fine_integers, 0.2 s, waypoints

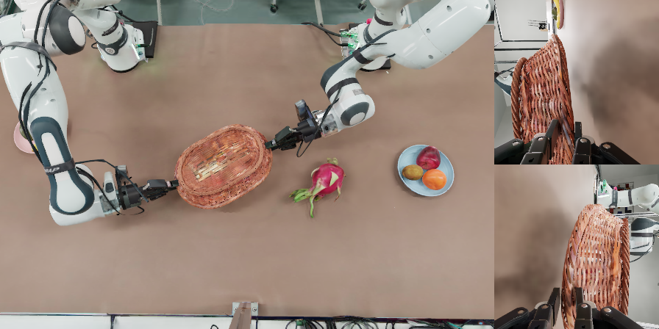R 598 -229 107, -33 90 -27, -9 26 96, 19. L 466 88 122, 33 -91 -24, -3 24 -97, 19. Camera 868 28 1050, -34 -2 -94, -1 100 -2
59777,-22881,10738,4047,-23091,-17478,1887,46621,8818,12226,-3339,22754,-17663,1856

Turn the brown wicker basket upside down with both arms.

60302,-22871,8893,4259,-23340,-17160,0,48130,9092,8901,-4239,23319,-17112,28
